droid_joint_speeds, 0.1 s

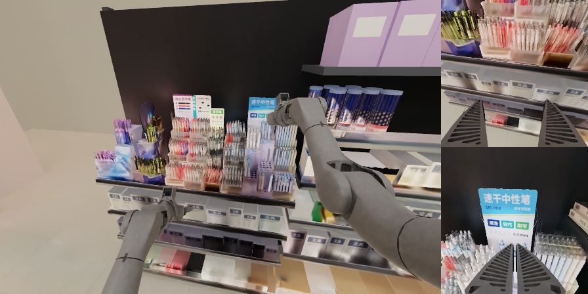R joints -15 -2 0 -66 1 -54 1, 791 -245 394, 92 0 -39, 0 -100 0, 4. L joints 67 0 0 -103 1 55 0, 533 221 44, 77 -1 -64, -1 -100 0, 119. Base. Camera -108 23 678, 90 -1 -44, -1 -100 -1

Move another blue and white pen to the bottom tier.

[0.03, -0.04, 0.00, -0.15, 0.00, -0.20, 0.04, 1.00, 0.00, 0.00, 0.00, 0.00, 0.00, 0.00, 0.00, 0.01, 0.000, 0.000, 0.00]
